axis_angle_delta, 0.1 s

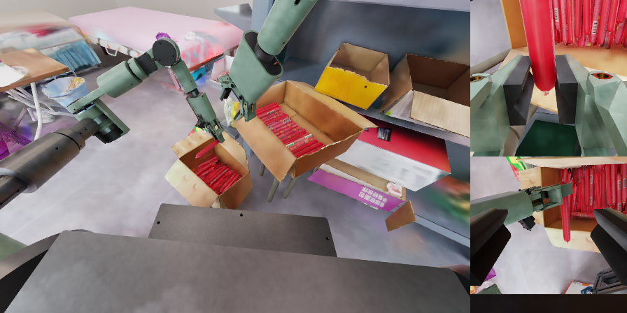R 505 53 597, 36 36 -86, -60 -62 -51, 60. L 569 114 398, -14 -38 -91, 58 72 -39, 15. Base. Head 5 52. Camera 108 5 876, 61 6 -79, 9 -100 0

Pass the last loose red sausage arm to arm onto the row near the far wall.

right position: -2.5 2.8 -0.5; rotation: 0.70 -0.43 0.57 5.8; gripper: 6.0
left position: -0.1 -1.1 5.7; rotation: -0.69 0.72 0.07 6.1; gripper: 1.2
head: -0.2 -0.1
